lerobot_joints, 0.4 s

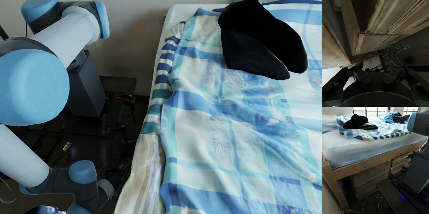R joints -264 -14 99 -121 -65 -66, 275 -295 -330, 34 78 -53, -32 -43 -84, 85. Camera 443 -570 483, -6 61 -79, 100 9 0
{"j1.pos": -263.6, "j2.pos": -13.7, "j3.pos": 98.6, "j4.pos": -120.8, "j5.pos": -64.8, "j6.pos": -66.0, "grip.pos": 100}

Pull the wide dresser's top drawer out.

{"j1.pos": -264.7, "j2.pos": -4.2, "j3.pos": 91.3, "j4.pos": -121.3, "j5.pos": -59.7, "j6.pos": -71.0, "grip.pos": 100}
